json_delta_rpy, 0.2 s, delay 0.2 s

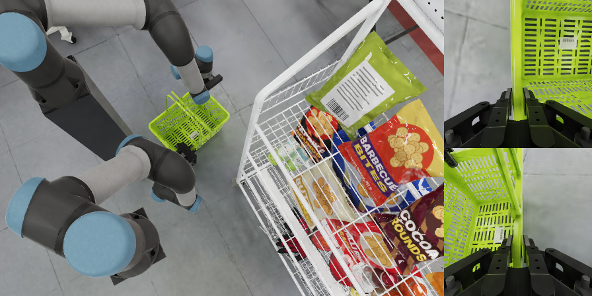R 289 110 181, 58 34 -74, 26 -94 -22, 13. L 485 361 174, -11 -10 -99, -95 -26 14, 15. Camera 197 -365 1726, 14 26 -96, 88 -47 0

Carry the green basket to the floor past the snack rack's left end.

{"right": {"position": {"x": 0.9, "y": -4.2, "z": 18.1}, "grip": 0.75}, "left": {"position": {"x": 2.3, "y": 0.6, "z": 18.6}, "grip": 0.75}}
